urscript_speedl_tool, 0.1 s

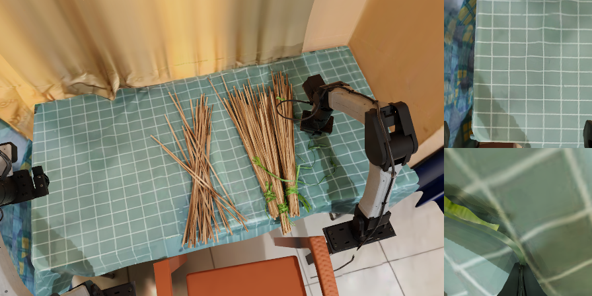R 311 1024 554, 0 100 0, 97 0 -25, 2. L -470 746 264, -13 90 42, 96 1 28, 98. Camera 1037, 0 90 44, 100 0 0

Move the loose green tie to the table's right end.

speedl(in_tool([-0.002, 0.003, -0.042, 0.00, 0.00, 0.00]), a=5) # right
rq_move(255) # right
speedl(in_tool([0.000, 0.000, 0.000, 0.00, 0.00, 0.00]), a=5) # left
rq_move(0) # left
